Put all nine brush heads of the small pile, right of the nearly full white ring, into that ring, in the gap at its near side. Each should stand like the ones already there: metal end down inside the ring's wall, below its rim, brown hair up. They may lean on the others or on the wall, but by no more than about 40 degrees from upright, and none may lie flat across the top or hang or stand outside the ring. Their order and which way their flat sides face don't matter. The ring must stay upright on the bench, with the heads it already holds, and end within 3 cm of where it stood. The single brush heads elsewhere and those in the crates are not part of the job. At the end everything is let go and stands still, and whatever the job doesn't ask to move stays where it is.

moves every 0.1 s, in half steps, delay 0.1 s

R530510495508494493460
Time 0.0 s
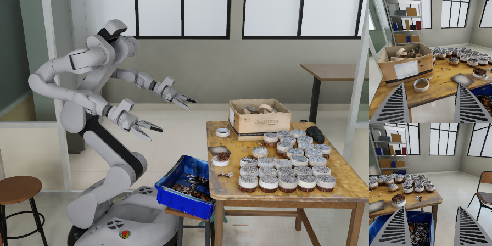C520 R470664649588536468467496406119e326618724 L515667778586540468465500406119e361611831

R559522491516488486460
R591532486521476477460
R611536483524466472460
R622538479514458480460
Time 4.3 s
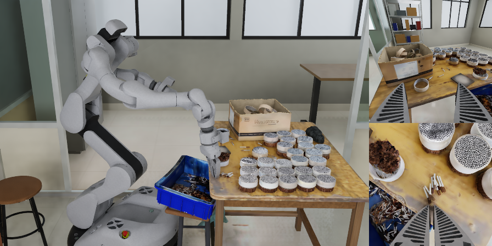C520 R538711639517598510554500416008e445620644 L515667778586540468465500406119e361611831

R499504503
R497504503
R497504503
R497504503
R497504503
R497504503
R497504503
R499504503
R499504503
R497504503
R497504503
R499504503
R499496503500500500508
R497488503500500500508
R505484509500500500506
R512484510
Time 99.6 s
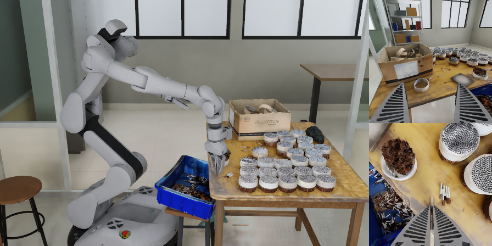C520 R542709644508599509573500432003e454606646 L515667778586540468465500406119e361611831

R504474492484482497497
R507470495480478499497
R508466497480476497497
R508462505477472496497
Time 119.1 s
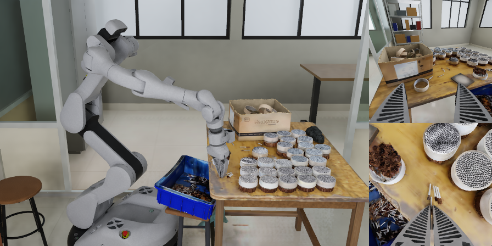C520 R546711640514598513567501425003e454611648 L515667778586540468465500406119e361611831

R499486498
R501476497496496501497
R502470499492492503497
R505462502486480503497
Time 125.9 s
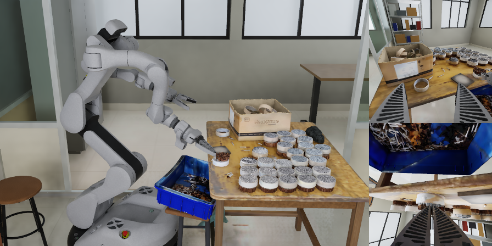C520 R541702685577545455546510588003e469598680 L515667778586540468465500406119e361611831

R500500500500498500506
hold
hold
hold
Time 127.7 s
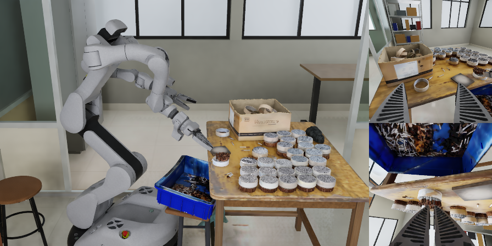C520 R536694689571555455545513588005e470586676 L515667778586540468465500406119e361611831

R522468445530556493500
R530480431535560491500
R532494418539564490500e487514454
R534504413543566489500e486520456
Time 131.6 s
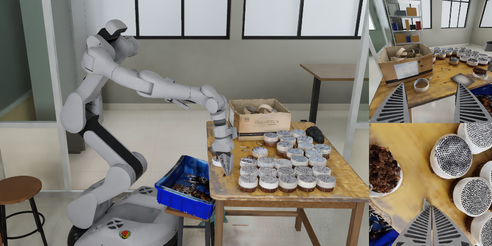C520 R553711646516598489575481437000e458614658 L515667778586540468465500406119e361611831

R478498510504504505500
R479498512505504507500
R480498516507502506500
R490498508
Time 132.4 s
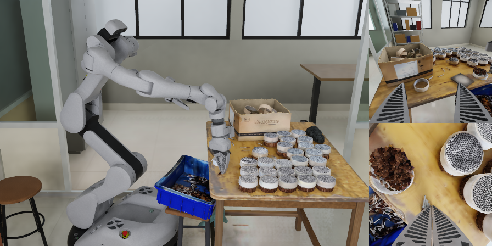C520 R549710649512599493574487434000e457613655 L515667778586540468465500406119e361611831

R470482475530502495500
R463490464534502494500
R459504464530502495500
R473506480516502498500
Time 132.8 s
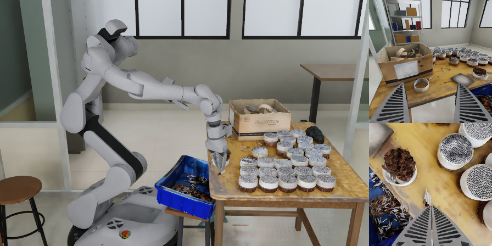C520 R543707645515598514573499431000e450612644 L515667778586540468465500406119e361611831

R488506490
R497500503
R500500504
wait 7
R513502512500502500500
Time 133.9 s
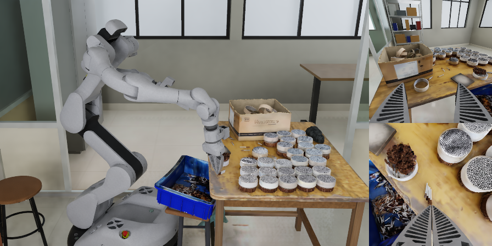C520 R542708643515598516572500431000e447613642 L515667778586540468465500406119e361611831

R523504523500506500500
R525506521500506500500
R516508513
R508506505
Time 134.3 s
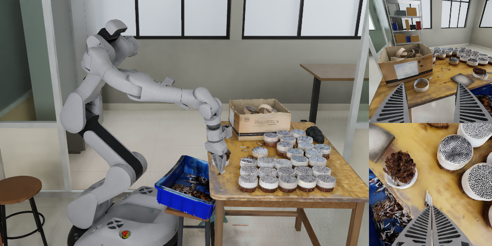C520 R545708647515597516571501429000e450613645 L515667778586540468465500406119e361611831

R504506500
R502506495
R502508493
R502506493
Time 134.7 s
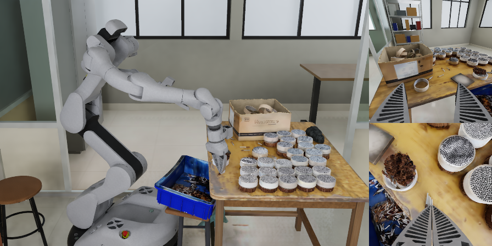C520 R546709648515597517571501429000e451614646 L515667778586540468465500406119e361611831

R502506495
R499506492
R496504489
R489504483
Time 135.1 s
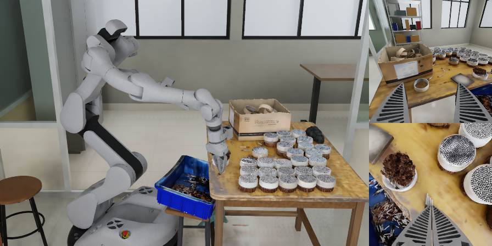C520 R546710648515597517571501429000e451614646 L515667778586540468465500406119e361611831

R484504478
R480504475
R480504473
R486502480
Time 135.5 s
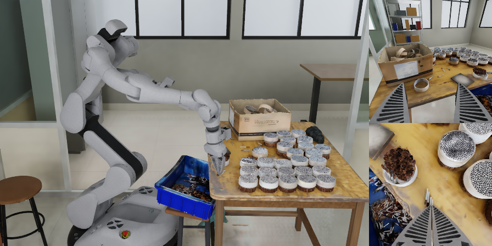C520 R544710646516597517571501430000e448614644 L515667778586540468465500406119e361611831

R493498488e493492486
R495492493e496490489
R497486491
R491486482490502508515
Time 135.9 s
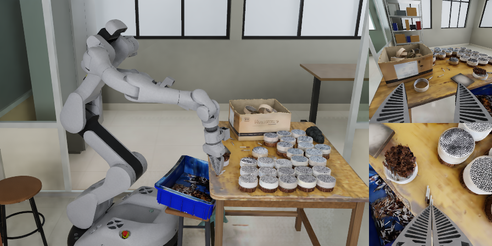C520 R542709645515597517571501429000e448613643 L515667778586540468465500406119e361611831

R485486476482502515515
R487490475479500518512
R489494476479500518500
R498494484486502509500
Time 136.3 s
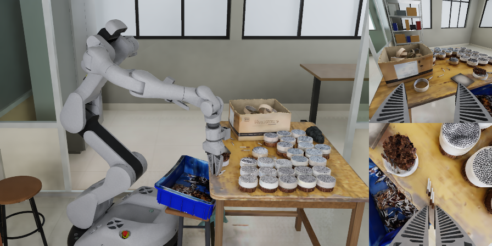C520 R538709642505600507571502429013e452611646 L515667778586540468465500406119e361611831

R505492492
R501496487
R501496487
R501496487
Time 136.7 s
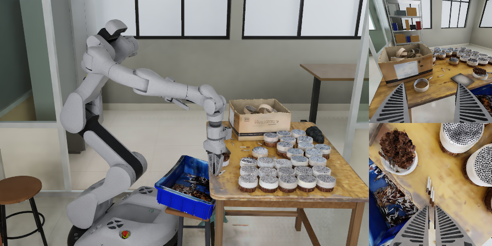C520 R538708642502600504570502429013e455610650 L515667778586540468465500406119e361611831

R500498489
R500500494
hold
hold
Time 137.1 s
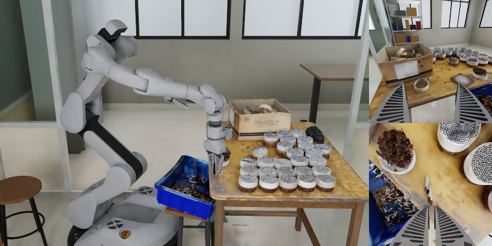C520 R538708641502600503570501429013e455609650 L515667778586540468465500406119e361611831

hold
hold
R506500504509500490486
R512500509518502480486
R504506511524504478500
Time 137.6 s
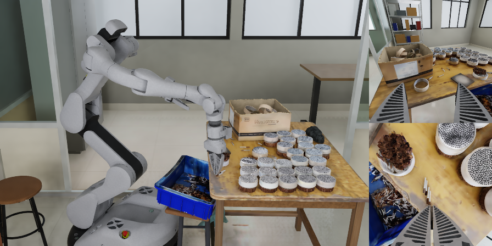C520 R540707641507600506570499429001e453610647 L515667778586540468465500406119e361611831

R501510508524504478500
R502510510522504479500
R502512512522504479500
R497514510513502489500
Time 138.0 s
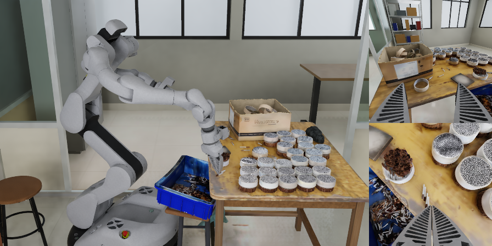C520 R543707643524595521568499426000e441614636 L515667778586540468465500406119e361611831

R491514505
R500506511
R501506508
R501506508
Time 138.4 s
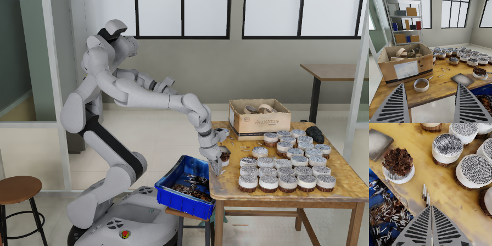C520 R542709643526594523567499426000e437616635 L515667778586540468465500406119e361611831

R501506508
R500504506
R497504503
R493502498
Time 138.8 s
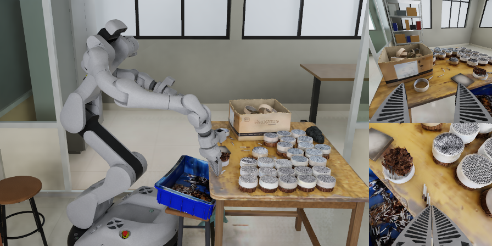C520 R542710643527594523567499426000e437617635 L515667778586540468465500406119e361611831

R487502494
R487500494
R485500495
R492496501
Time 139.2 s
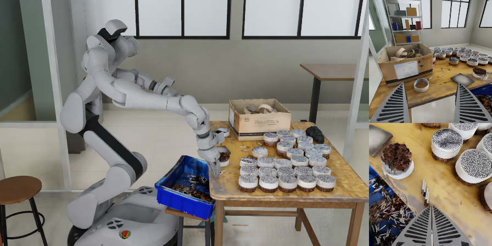C520 R540711640527594523567499426000e435617633 L515667778586540468465500406119e361611831

R496494506
R499488509
R501484508
R497482503495500508515
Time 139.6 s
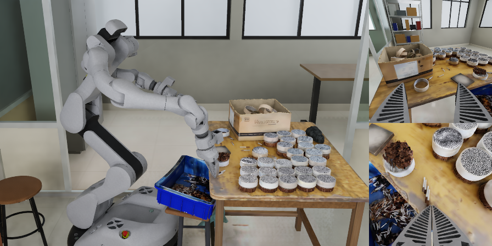C520 R538710639526594523567499426000e436616633 L515667778586540468465500406119e361611831

R492484501485500518515
R490488497480500522512
R492490496480500522500
R500492500490500512500
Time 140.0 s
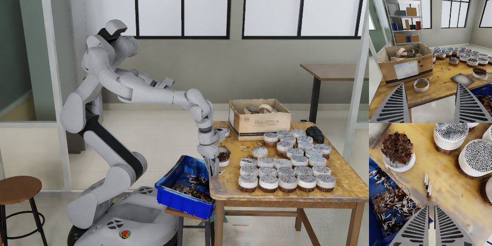C520 R535709638514598513567500426013e442613636 L515667778586540468465500406119e361611831

R509490507
R503496503
hold
hold
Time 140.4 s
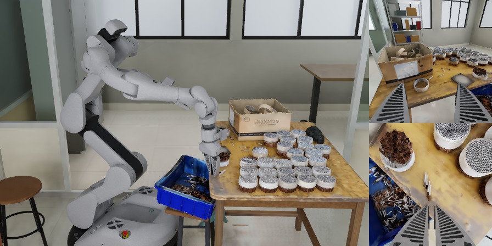C520 R536708638511599510567500426013e446611639 L515667778586540468465500406119e361611831

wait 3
R506500511505504496486
R513500519509508490486
R514504527512510487500
R512510526514512486500
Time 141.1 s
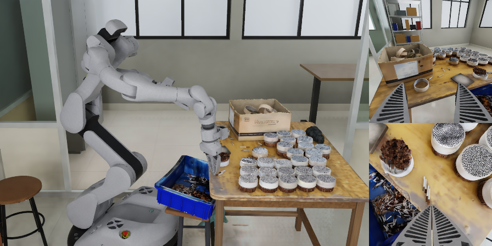C520 R538707640516598513565499424000e444612638 L515667778586540468465500406119e361611831

R508512523511510490500
R502514518506506493500
R502510518
R504510516
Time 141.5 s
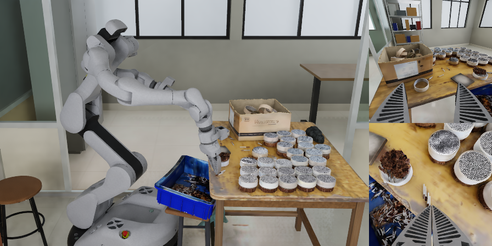C520 R541708643524596517560499420000e440616637 L515667778586540468465500406119e361611831

R505504513
R503502509
R502500506
R501500504
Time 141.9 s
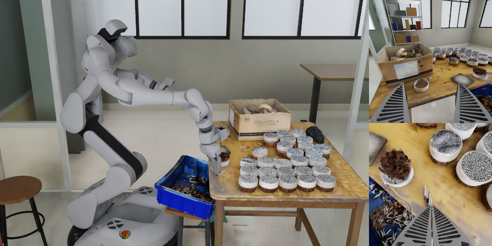C520 R541709645523596517560500420000e441617637 L515667778586540468465500406119e361611831

R502500506
R502500506
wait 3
R503502501
R503504501
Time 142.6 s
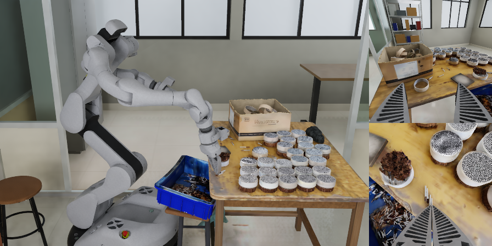C520 R541709645524596517560500420000e441617637 L515667778586540468465500406119e361611831

R502504499
R500504500
R500506500
R500506500
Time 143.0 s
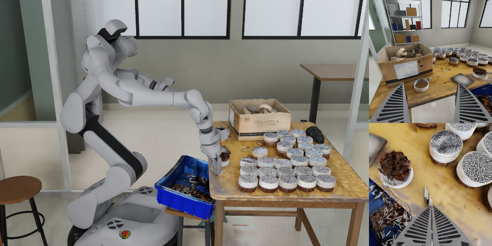C520 R542710645524596518560500420000e441617638 L515667778586540468465500406119e361611831

R499504498
R497504497
R493504492
R488502490
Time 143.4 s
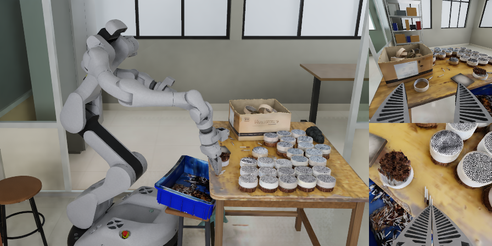C520 R542710645524595518560500420000e440617637 L515667778586540468465500406119e361611831

R484502487
R484504487
R485504488
R486502490
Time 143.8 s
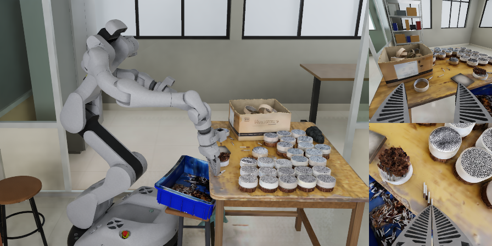C520 R540710643524595518560500420000e439617636 L515667778586540468465500406119e361611831

R489500493
R492500496
R496494500
R496488501
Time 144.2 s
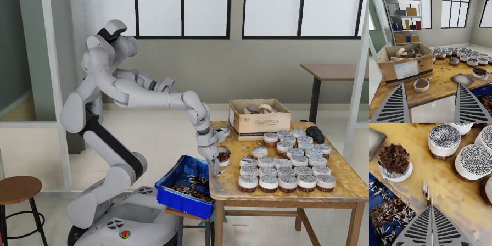C520 R538710642524595517560500420000e438617635 L515667778586540468465500406119e361611831

R492486496495500508515
R488486491489500517515
R488490485485500518512
R493488486487500516500
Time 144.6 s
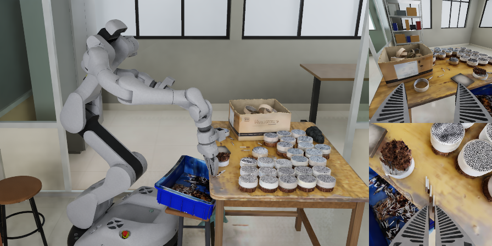C520 R535709641515598513560501420013e442614637 L515667778586540468465500406119e361611831

R496492489491500510500
R502492493
R500496494
R497500492
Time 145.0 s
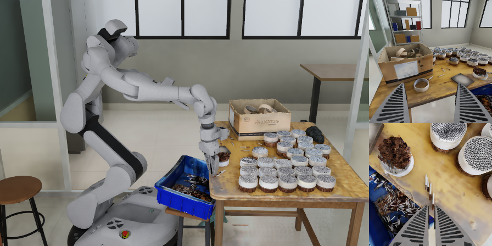C520 R535708641511599510560501420013e446612640 L515667778586540468465500406119e361611831

R497500492
R497500492
R498500494
hold
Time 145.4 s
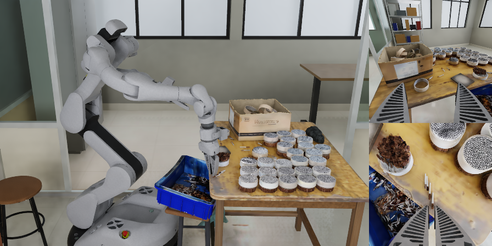C520 R535708640511599509560501420013e446612640 L515667778586540468465500406119e361611831

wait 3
R507502502501504497500
R513504506504508494500
R510508511505506496500
R504512511
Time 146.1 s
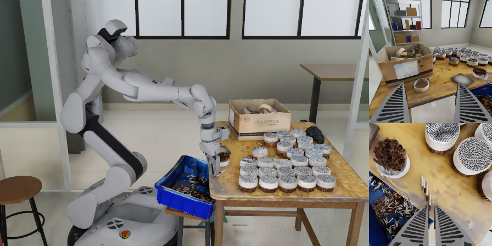C520 R537708640513599509558500418013e446613640 L515667778586540468465500406119e361611831

R503510509
R503510509
R500510506
R502508506
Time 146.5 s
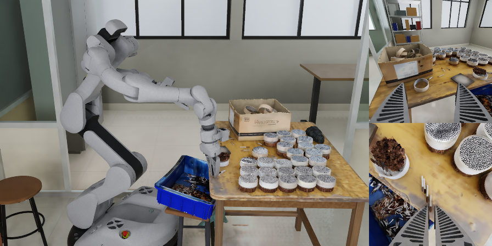C520 R537709640513599509557500418013e447613641 L515667778586540468465500406119e361611831

R502506506
R502506506
R502504506
R502504506
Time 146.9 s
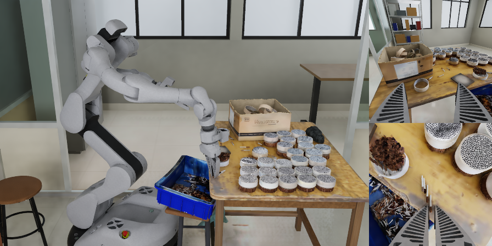C520 R537710640513599509557500418013e447614641 L515667778586540468465500406119e361611831

R502504506
R502504506
R502502506
R501500504
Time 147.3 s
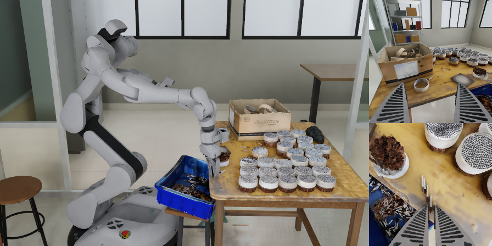C520 R537711640513599510557500418013e446614641 L515667778586540468465500406119e361611831

hold
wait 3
R501500502
R503502501
R501502502500500500495
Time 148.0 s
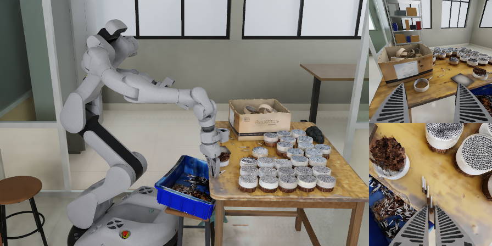C520 R537711641513599510557501418013e447614641 L515667778586540468465500406119e361611831

R501502502500500500495
R501502502500498500495
R501502502500498500495
R500502500498500501495
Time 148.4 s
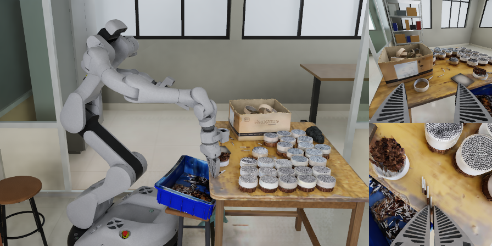C520 R538711641514598510557501418005e447614642 L515667778586540468465500406119e361611831

hold
R497502497
hold
R499500496500500500509
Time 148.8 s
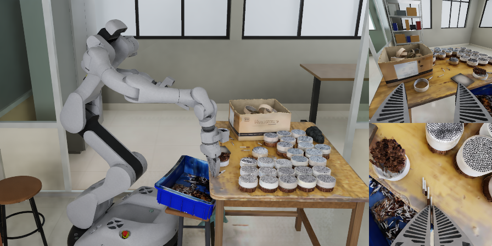C520 R538711642514599510557501418003e447614642 L515667778586540468465500406119e361611831

hold
hold
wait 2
R499500498500500500490
R500500500
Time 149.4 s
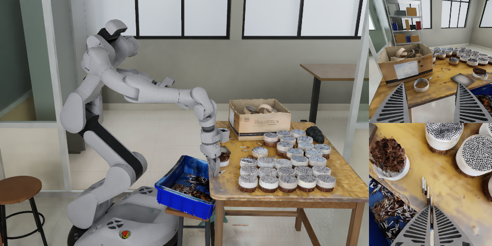C520 R537711641514599510557501418003e447614642 L515667778586540468465500406119e361611831

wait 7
R500502500500500500509
hold
hold
hold
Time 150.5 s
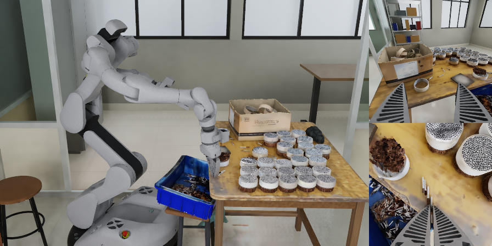C520 R537711641514599510557501418003e447614642 L515667778586540468465500406119e361611831

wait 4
R500502500500500500490
hold
hold
hold
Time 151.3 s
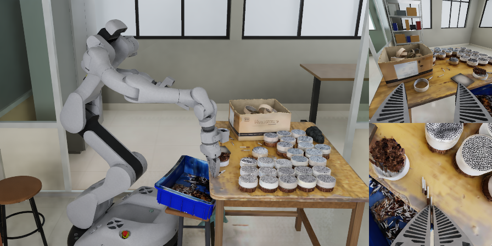C520 R537711641514599510557501418003e447614642 L515667778586540468465500406119e361611831

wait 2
R500498500
R500496500
R500490500
R500486500
R502478499496494500497
R504472499491488499497
R508466499487478499497
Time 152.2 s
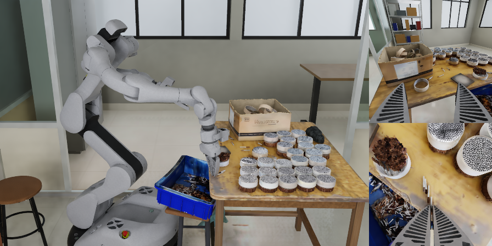C520 R537708641513599508561498421003e447612640 L515667778586540468465500406119e361611831

R510464498482470498497
R517458505479462495497
R518454508476460494497
R516452515475458494497
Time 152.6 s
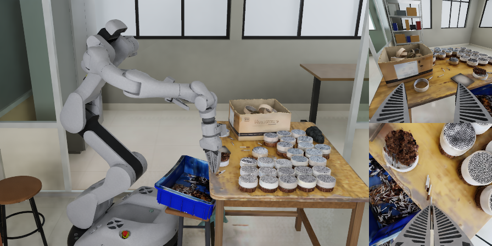C520 R538704640513599497576488435003e447608638 L515667778586540468465500406119e361611831

R516452520473456495497
R517452528472456493497
R518452532474456493497
R515458535472456493497
